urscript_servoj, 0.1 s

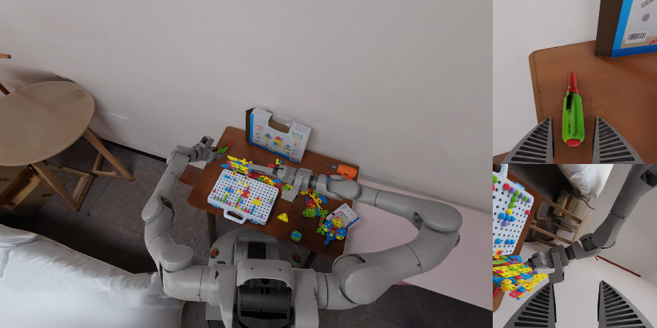R joints 53 -69 -150 -126 -40 5 -21, 485 34 302, 35 91 -24, -33 36 87, 59. L joints 23 38 44 -58 -31 34 -34, 752 229 23, 57 -42 -71, -58 -81 0, 55. Camera -106 44 1260, 54 2 -84, 5 -100 1
servoj([0.9294, -1.2001, -2.6256, -2.1988, -0.7041, 0.0786, -0.3727]) # right
rq_move(131) # right
servoj([0.3968, 0.6587, 0.7747, -1.0081, -0.5427, 0.5975, -0.5941]) # left
rq_move(139) # left

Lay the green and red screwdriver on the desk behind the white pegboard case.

rq_move(127) # right
servoj([0.4119, 0.6940, 0.7551, -1.0788, -0.5553, 0.6387, -0.5890]) # left
rq_move(137) # left
